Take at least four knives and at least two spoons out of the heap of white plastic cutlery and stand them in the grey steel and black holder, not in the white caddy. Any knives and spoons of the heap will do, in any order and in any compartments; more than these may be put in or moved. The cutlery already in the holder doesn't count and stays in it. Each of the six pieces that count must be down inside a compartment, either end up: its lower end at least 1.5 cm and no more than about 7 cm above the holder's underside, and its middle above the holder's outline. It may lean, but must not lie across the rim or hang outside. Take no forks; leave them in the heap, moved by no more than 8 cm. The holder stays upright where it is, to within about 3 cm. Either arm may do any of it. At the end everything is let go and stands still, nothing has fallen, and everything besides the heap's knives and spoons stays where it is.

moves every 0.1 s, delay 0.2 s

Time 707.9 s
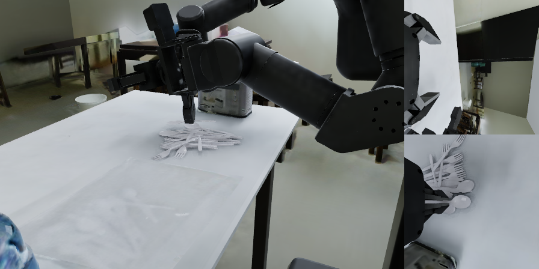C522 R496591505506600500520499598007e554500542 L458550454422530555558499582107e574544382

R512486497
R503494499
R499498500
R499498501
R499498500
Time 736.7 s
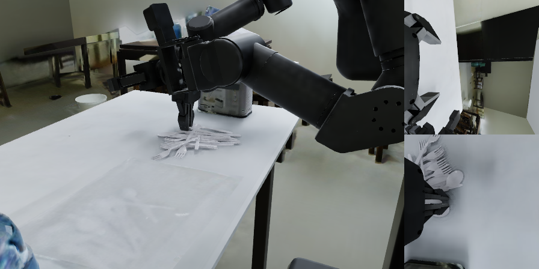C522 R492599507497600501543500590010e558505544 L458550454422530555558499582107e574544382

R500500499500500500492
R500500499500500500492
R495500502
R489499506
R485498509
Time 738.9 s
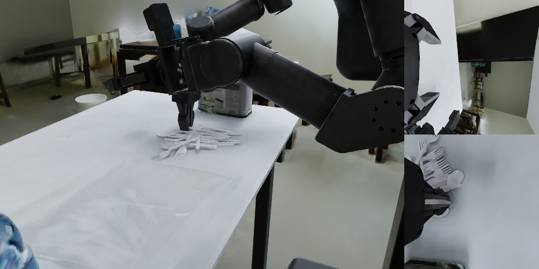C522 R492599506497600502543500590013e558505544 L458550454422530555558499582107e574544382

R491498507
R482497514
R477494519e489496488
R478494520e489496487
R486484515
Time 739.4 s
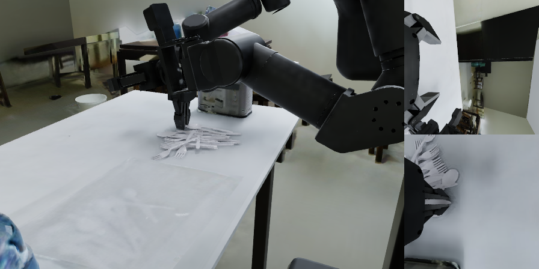C522 R488598510497600502543500590013e556504542 L458550454422530555558499582107e574544382

R494473511
R504463512
R512459514
R508474510
R501491502
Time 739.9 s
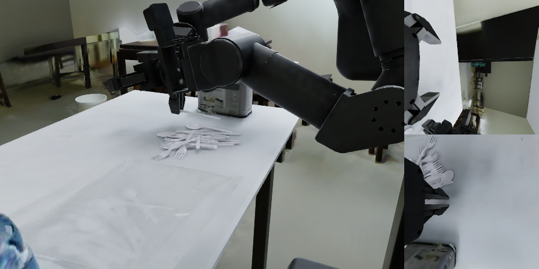C522 R486587517498600502544499590013e556500545 L458550454422530555558499582107e574544382

hold
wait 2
R508484505502499508490
R517468511505498516490
R523460514506498519490
R524460511505497519490
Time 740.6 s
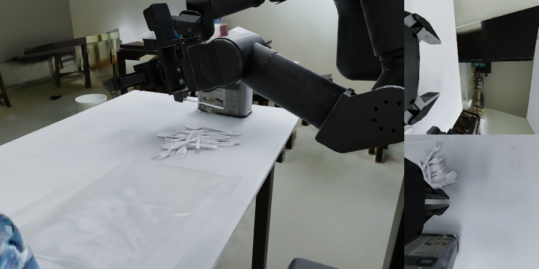C522 R489578521489599505543500590013e564497555 L458550454422530555558499582107e574544382

R524461511505497518490
R523461512506498518490
R523461512506498519490
R524461512506497518490
R525463512506497518490
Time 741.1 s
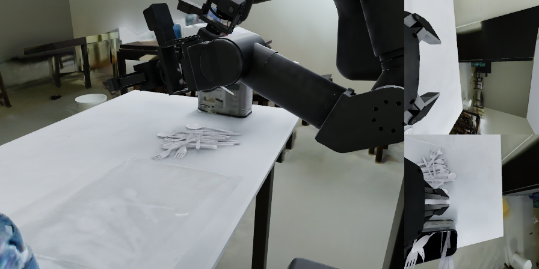C522 R499558528456589515539504592013e589492571 L458550454422530555558499582107e574544382

R524463513506498519490e554489508
R526468513505498518490
R527471513505498517490
R529476515506498517490
R530480515506498517490
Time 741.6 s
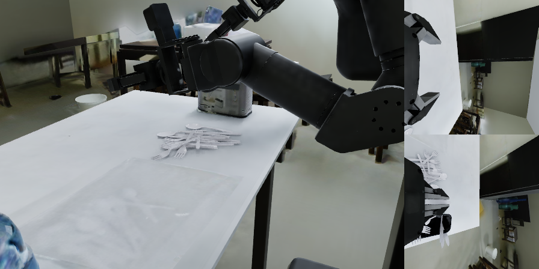C522 R510539535428566521533506594013e616486576 L458550454422530555558499582107e574544382

R533487516506499516490
R533491517505499516490
R522500510502500508490
R523501512503500508490
R525491516506498515490
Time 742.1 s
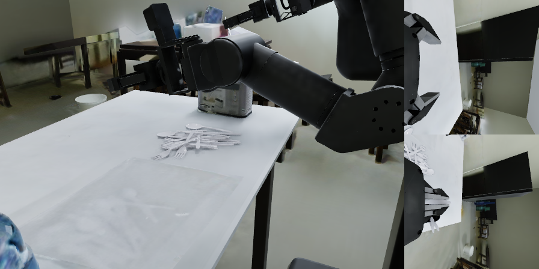C522 R523528543410537524528506596013e639475573 L458550454422530555558499582107e574544382

R529507518505500512490
R525517514504500509490
R516530507502500504490
R509540503
R504531499
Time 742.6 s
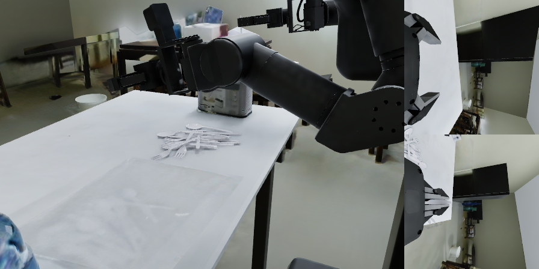C522 R534528549404514524525504597013e643474571 L458550454422530555558499582107e574544382

R503530499
R503531499
R503531498
R502519499
R502515499
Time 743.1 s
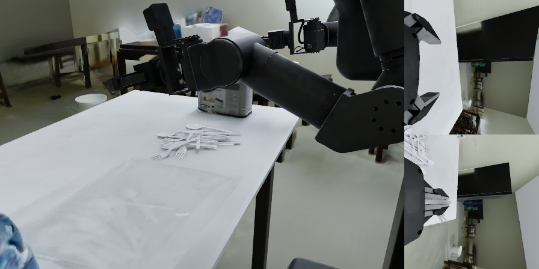C522 R536543549404514525525504597013e637484572 L458550454422530555558499582107e574544382

R502515500
R502516499
R501513500
R501511499e501509497
R501509500e502508497
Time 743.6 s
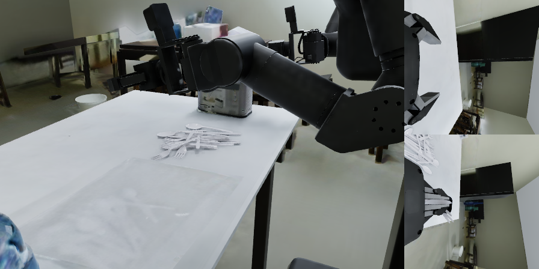C522 R536551549404514525525504597013e634490572 L458550454422530555558499582107e574544382

R502509499
R501509499
R500508500
R500505500
R501503500500500500514
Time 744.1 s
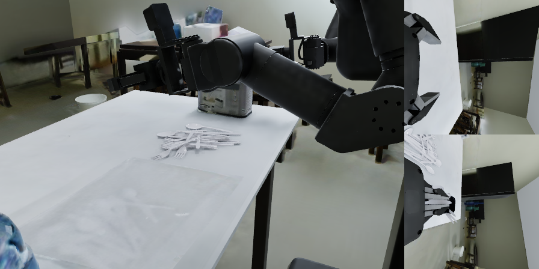C522 R537554548404514524525504597013e634493571 L458550454422530555558499582107e574544382

R501501500500500500511
R500501500500500500510
hold
hold
hold
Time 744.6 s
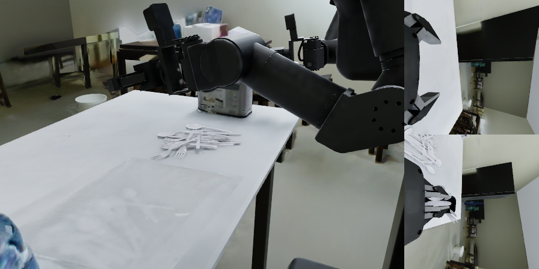C522 R537556548404514525525504597023e634493571 L458550454422530555558499582107e574544382

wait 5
R508491495498500495500
R515482490496501489500
R506486481495501485500
R493496473495501484500
R483501469494500485495
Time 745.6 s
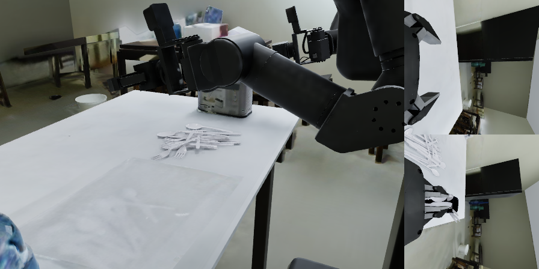C522 R540553546407526525527504596023e636487572 L458550454422530555558499582107e574544382

R480504469494501486495
R484500479496500492500
R484500478496500492500
R483507475496501486500
R483499477496499492500
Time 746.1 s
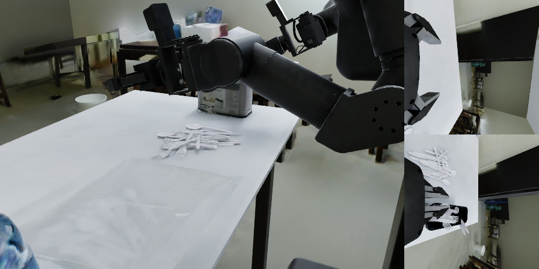C522 R534557533418552524531505595019e633488573 L458550454422530555558499582107e574544382

R482500479496499492500
R484510476495501486500
R484502481497500493500e476520496
R484504483497500492500e476521494
R486515478496502485500
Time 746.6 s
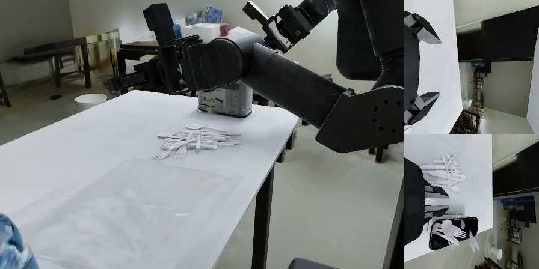C522 R528561522432570520533505594019e619497573 L458550454422530555558499582107e574544382

R485506482497501492500
R485508484497500492500
R486518480495501485500
R485509485497500491500
R485510486497501492500
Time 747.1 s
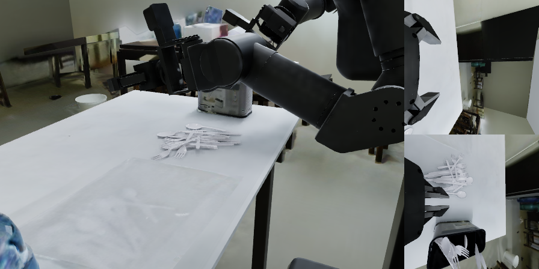C522 R523568512449585516536504593019e606506569 L458550454422530555558499582107e574544382

R487518481495502486500
R488512485497501491500
R488510489498501492500
R490514486497501489500
R487512485497500490500e469498489
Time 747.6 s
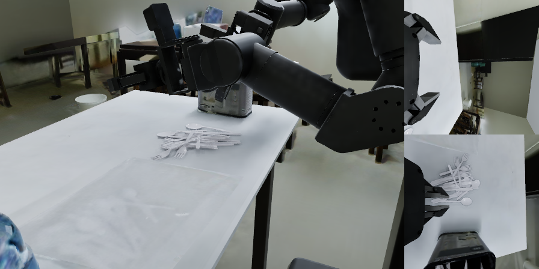C522 R517575504467594511538502592019e591512563 L458550454422530555558499582107e574544382

R492506493498500495500e479492496
R493505495499500496500
R495507493498501495500
R494506492498501495500
R495505494499500496500e484492496
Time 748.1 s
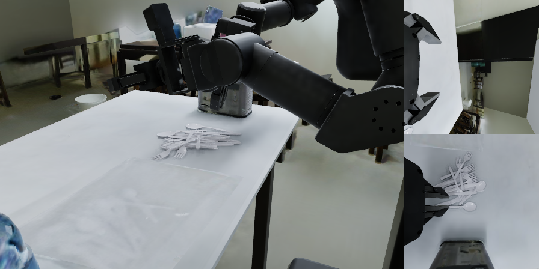C522 R514580499480598507539501592019e580511558 L458550454422530555558499582107e574544382

R495504495499500497500e484489498
R495504497500500497500
R496504496499500497500
R497504495499500497500
R497502497e489490499
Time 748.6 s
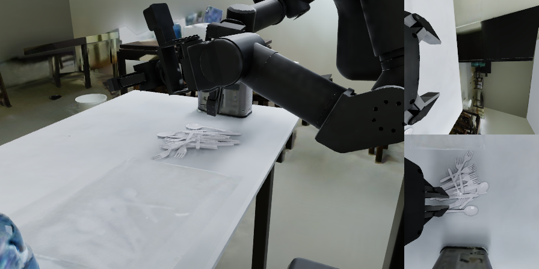C522 R512583496488599505540500592019e574509556 L458550454422530555558499582107e574544382

R498500499e491490501
R498499502
hold
hold
R485503501502498505500
